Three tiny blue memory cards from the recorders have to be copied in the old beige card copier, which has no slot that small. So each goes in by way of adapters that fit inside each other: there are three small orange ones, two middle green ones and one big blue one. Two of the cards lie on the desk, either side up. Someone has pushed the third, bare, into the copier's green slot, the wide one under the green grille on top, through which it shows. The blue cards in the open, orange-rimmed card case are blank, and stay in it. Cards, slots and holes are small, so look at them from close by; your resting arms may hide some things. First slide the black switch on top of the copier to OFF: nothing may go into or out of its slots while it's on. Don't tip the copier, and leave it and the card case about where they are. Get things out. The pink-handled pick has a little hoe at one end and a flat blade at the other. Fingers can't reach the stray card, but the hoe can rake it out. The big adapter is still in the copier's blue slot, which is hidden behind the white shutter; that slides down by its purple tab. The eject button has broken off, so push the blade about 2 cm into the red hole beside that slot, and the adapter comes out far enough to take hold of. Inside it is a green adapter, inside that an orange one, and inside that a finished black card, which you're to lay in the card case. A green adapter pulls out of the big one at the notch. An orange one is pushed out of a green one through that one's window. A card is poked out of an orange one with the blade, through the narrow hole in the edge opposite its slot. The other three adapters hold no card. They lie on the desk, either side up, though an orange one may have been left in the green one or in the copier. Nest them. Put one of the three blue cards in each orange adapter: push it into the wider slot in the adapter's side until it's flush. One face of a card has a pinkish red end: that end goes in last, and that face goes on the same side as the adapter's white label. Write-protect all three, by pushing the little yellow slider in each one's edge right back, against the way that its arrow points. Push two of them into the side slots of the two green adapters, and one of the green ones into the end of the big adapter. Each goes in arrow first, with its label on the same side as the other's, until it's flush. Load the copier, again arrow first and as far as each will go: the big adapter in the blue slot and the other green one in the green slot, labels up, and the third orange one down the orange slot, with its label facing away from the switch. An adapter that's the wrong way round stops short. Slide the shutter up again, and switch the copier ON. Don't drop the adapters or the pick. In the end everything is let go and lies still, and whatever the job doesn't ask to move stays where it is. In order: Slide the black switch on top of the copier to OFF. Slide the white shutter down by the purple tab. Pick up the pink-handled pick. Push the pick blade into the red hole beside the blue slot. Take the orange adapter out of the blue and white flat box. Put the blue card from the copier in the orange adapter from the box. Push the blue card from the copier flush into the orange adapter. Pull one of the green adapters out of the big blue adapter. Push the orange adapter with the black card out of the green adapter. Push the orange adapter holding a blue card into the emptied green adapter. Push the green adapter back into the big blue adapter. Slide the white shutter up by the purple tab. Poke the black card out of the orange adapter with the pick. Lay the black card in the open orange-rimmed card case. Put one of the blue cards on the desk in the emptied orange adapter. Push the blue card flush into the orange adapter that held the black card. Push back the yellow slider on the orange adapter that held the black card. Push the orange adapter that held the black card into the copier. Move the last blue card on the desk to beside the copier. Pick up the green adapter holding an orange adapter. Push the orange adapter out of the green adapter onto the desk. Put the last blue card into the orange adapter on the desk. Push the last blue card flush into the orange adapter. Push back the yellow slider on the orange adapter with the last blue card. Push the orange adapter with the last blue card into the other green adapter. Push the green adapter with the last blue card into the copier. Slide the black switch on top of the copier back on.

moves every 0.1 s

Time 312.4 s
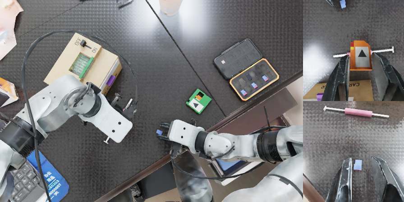C578 R503674265420553526531500595022e569614252 L477656270531594488433513426025e437600238

R501502495 L474486515520537519490
R501502495 L475486515522538516490
R500502495 L476485515523538514490
R500502495 L477484516525538510490
R500502495 L479483517527538508490
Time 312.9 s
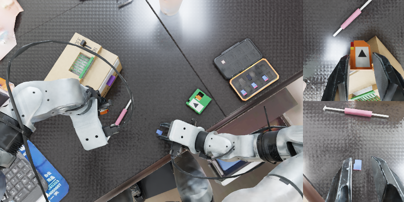C578 R503674265420553527531499595022e569614252 L467650276510599511403512478025e436594237

R501502495 L480483516527538506490
R500502495 L481482516528538505490
R500502496 L482483515527537504490
R500502496 L483484514526536505490
R500501496 L486489513521529505490
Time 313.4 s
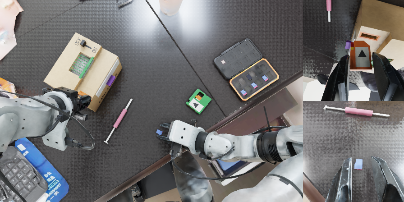C578 R503674265420553526531500595022e569614252 L459645281519591537405508530025e429593230

R500501496 L489494512518523504490
R500501496 L494504509511513502490
R500501496 L497509507506506501490
R500502496 L501506505503502501490
R500502496 L500503503
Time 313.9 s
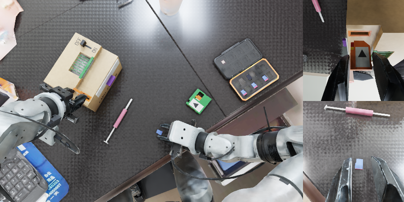C578 R503674264420553526531500595022e569614252 L457646284525585546413499549025e427596226

R500501497
R501501498
R500501498
R500501498
R501501498
R500501498
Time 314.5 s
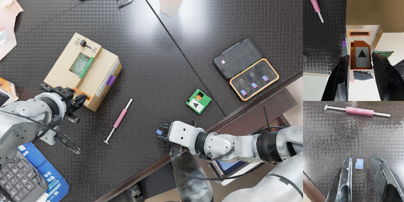C578 R503674264420554526531500595022e569614252 L457646284525585547413498549025e427596226

R500501498
R500501498
R500501498
R500501498
R500501498
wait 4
L500502500
L500505500
L500507500
L501507500
L501504500
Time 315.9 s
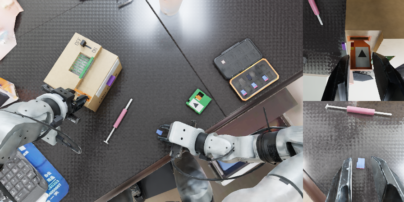C578 R503674264420554526531500595022e569614252 L457649284524585547413498549025e427598226

L501502500
hold
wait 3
L501502499
L501504499
L501505500
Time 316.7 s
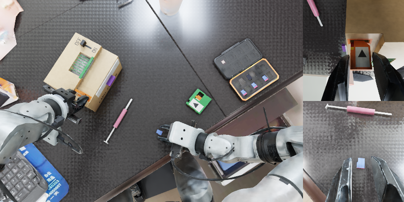C578 R503674264420554526531500595022e569614252 L457650284524585547413498549025e427598226

L500505501
L500506501
L500506501
L500505501
L500504501
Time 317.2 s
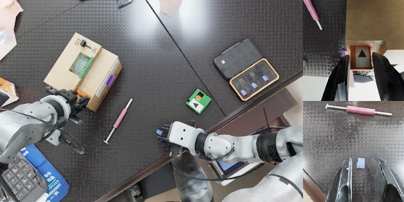C578 R503674264420554526531500595022e569614252 L457653284524585546413498549025e427599226

L500505501
L500504501
L501502501
hold
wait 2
L501499501500500499514
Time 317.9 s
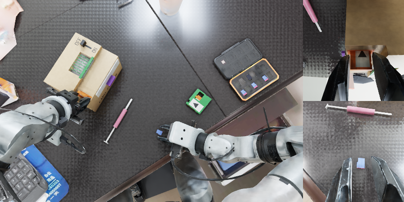C578 R503674264420554526531500595022e569614252 L457654284524585546413498549025e427600226

L501499501500500499509
L500499501500500499507
hold
hold
hold
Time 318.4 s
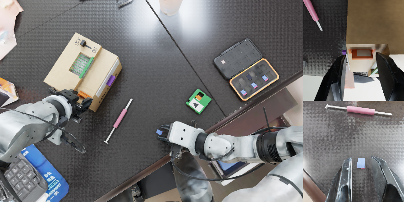C578 R503674264420554526531500595022e569614252 L458654284525585546413499550034e427600227

L498492500498500501500
L499484500496500502500
L499480499495500502500
L502482496494500501500
L501489496495500500476
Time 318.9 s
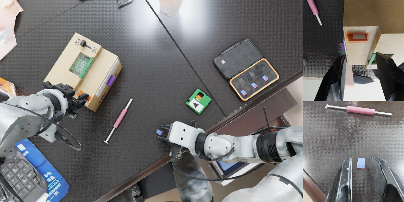C578 R503674264420554526531500595022e569614252 L457647285522587543413497550029e428596228

L501495497497500500476
L501499498498499499486
L501499499
hold
hold
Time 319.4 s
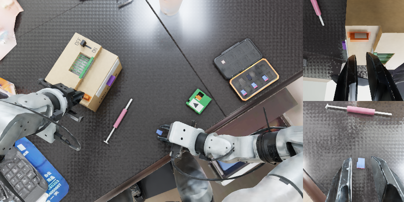C578 R503674264420554526530500595022e569614252 L457647284523588541413499550010e429595229

hold
hold
hold
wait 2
L500502500
L500505500
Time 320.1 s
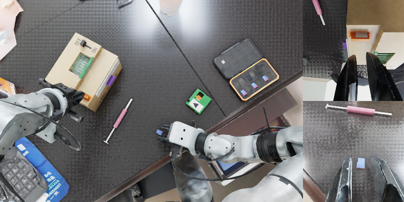C578 R503674264420554526530500595022e569614252 L457647284523588541413500550010e429595229

L501507500
L501509500
L501509500
L500509500
L499510499
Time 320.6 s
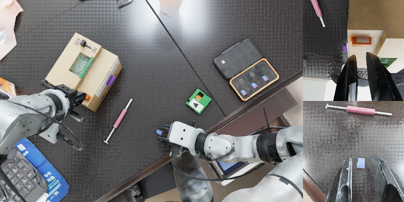C578 R503674264420554526530500595022e569614252 L457649284523588541413500549010e429596229

L499510499
L499507499
L499506500
L499507499
L499509499
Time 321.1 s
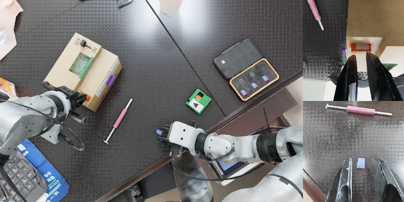C578 R503674264420554526530500595022e569614252 L457652284523588541413500549010e428597229

L499509498
L499507499
L498506498
L498506497
L498506497
L498506497
L498506497
L498506497
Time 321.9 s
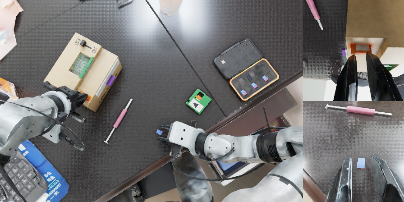C578 R503674264420554526530500595022e569614252 L457652285524587542413500549010e428598229

L498506497
R501501500500503500500 L498498497
R501503500500506501500 L498491497
R501503500500508501500 L498488492494492500500
R500502501500508501500 L500487488490483498500
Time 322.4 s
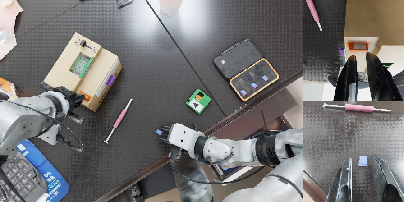C578 R503675263421554531537501593022e569616251 L456650283519590540410500545010e429596229

R501501502501505500500 L500493483483472496500
L501498479480465494500
L501503476478461493500
L501505475477460493500
L500505476477459493500
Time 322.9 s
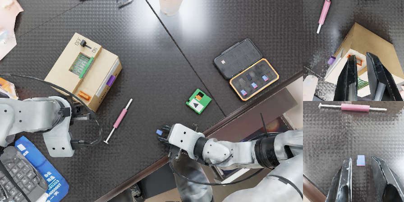C578 R503676264422553533539500592022e569616251 L455650275508597523400509499010e430594230

L500505476477458492500
L500506475478458490500
L501505475479459488500
L501505475481459486500
L502506475483459484500
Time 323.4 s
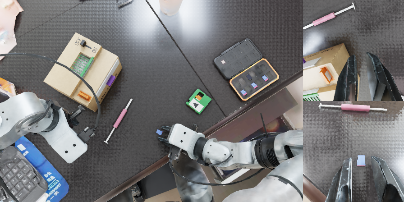C578 R503676264422553533539500592022e569616250 L453652264517598498426512433010e427594225

L502506476485459482500
L503506477487459481500
L504506478490460479500
L505505478492460478500
L505504479495461477500
